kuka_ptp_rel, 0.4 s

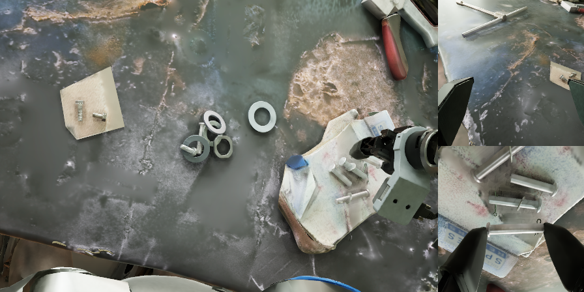R joints -140 -60 148 28 -21 -77 18, 278 -222 58, -1 -3 -100, 6 100 -3, 48. L joints 26 54 82 -6 -40 43 -85, 162 341 136, 83 -48 -28, -49 -87 4, 82. Camera 72 245 705, 21 -34 -92, 27 -88 39

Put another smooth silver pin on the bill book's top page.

R: PTP_REL {A1 3.69, A2 -2.95, A3 -3.92, A4 -1.18, A5 5.94, A6 3.23, A7 10.22}
R: GRIP(5.2)
L: GRIP(81.8)
